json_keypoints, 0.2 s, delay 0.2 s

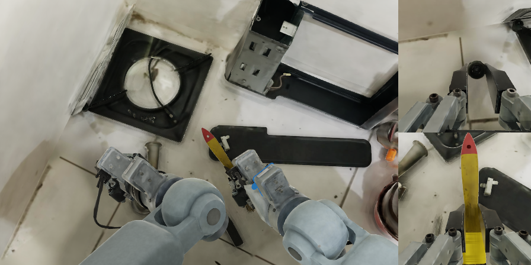R 352 -17 74, 52 37 -77, 58 -81 0, 15. L 359 234 91, 41 61 -68, 83 -56 0, 19. Camera 107 50 1188, 27 -1 -96, -2 -100 0
{"right": {"points": [289.1, -62.0, 165.9, 341.7, -2.7, 74.1, 362.2, -31.3, 74.1]}, "left": {"points": [310.2, 161.1, 173.2, 375.3, 223.0, 91.2, 343.0, 244.9, 91.4]}}

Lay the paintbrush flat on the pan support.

{"right": {"points": [348.3, -28.5, 166.9, 402.4, 24.0, 73.1, 414.2, 7.9, 73.0]}, "left": {"points": [264.6, 132.7, 180.3, 335.3, 185.3, 98.2, 321.8, 200.1, 98.4]}}
